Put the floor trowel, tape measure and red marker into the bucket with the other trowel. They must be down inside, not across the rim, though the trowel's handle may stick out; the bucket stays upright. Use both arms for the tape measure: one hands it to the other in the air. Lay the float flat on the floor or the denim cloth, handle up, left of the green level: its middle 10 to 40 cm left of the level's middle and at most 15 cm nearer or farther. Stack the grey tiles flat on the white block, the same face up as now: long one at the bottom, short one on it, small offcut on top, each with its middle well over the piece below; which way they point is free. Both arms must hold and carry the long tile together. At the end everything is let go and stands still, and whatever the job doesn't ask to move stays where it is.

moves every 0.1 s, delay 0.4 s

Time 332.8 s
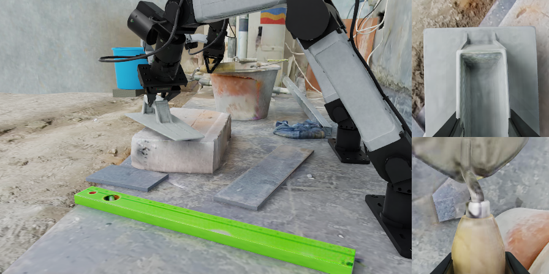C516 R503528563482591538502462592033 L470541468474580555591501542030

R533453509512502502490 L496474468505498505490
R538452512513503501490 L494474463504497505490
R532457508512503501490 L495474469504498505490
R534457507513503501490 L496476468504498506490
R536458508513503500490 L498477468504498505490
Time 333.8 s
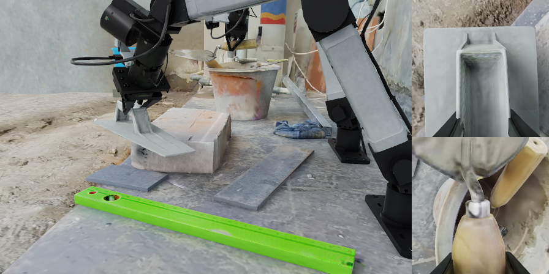C516 R523509572487582556503444583033 L460541441464578551583502555030

R536461507513505499490 L501482469503497504490
R537461505513505498490 L503483469503497504490
R539463504513505496490 L505484469503498504490
R546462506513507495490 L505486464503497504490
R538464504512506497490 L504484471502498505490
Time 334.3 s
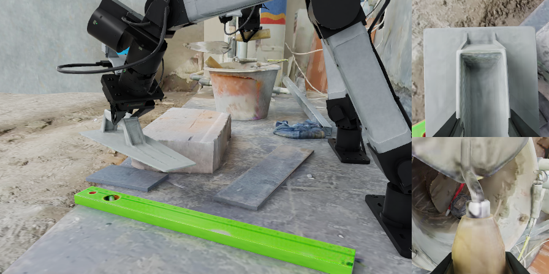C516 R535502578494577564504436577033 L458543427461578548579502562030

R538465503512506495490 L507485471502498504490
R540467503512507493490 L509487470502497504490
R547467504512508490490 L509489463503496504490
R537470501510507493490 L507485472503497504490
R528474504509507492490 L509486473502498503490
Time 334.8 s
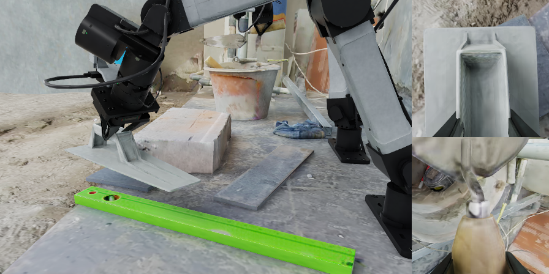C516 R548496582504571570502429571033 L457547413459579545574501567030

R521478508508506491490 L511487472502498504490
R521481514508507488490 L513491465503497503490
R517482512507507491490 L510488473503497504490
R511489512505506490490 L511487474502497504490
R507492512504506489490 L513486473502497504490
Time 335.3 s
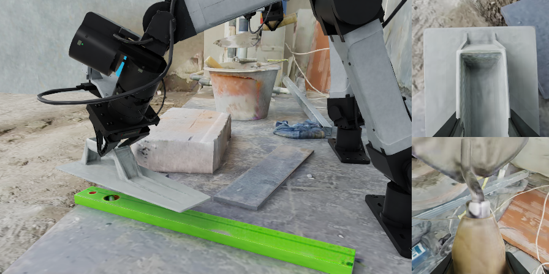C516 R558492585517566574497426567033 L459550400457580541569500573030

R506496514503506487490 L516488467503496504490
R506492509504505490490 L512485474502497505490
R504494509503504490490 L513486474502497505490
R503494509503504489490 L515486473502497506490
R501499513502504487490 L518487468502496506490
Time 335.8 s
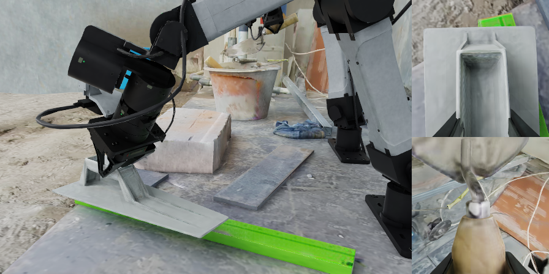C516 R561496591530563572489428568033 L462554387456581538563497578030

R501496509503503490490 L514485475502497505490
R500498508503502489490 L514486477502497506490
R499498507503502488490 L516489476502497506490
R497503510501502486490 L520492470502496506490
R494509510500501486490 L520498468502495505490
